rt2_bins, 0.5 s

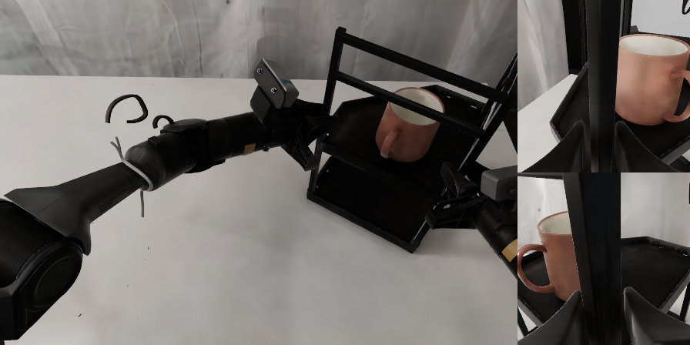R 348 -279 233, 95 23 -20, 24 -97 0, 29. L 447 -99 230, 43 -89 -19, -90 -43 0, 23. Camera -6 -10 707, 59 2 -81, 3 -100 0

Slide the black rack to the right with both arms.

0 115 124 132 128 128 127 86 121 141 128 129 129 128 116
